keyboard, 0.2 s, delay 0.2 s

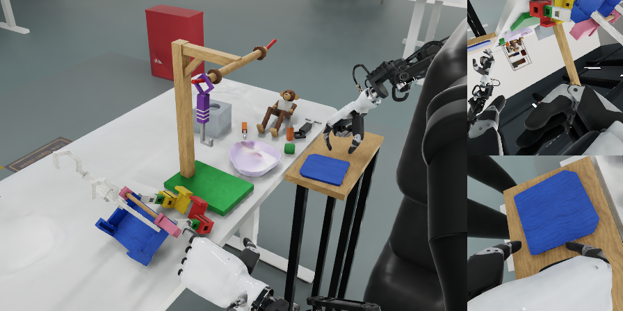R 300 643 1018, -19 81 -55, -68 29 67, 56, tips -3 90 204, -5 170 212, -16 119 142, -33 122 143, -50 129 144. L -26 525 552, 1 3 100, -93 -36 2, 98, tips 38 72 198, 42 190 206, 41 120 137, 59 123 134, 77 131 132. Camera 686, 1 55 84, 100 -1 0

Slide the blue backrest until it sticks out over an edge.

R> f8 w1 x4
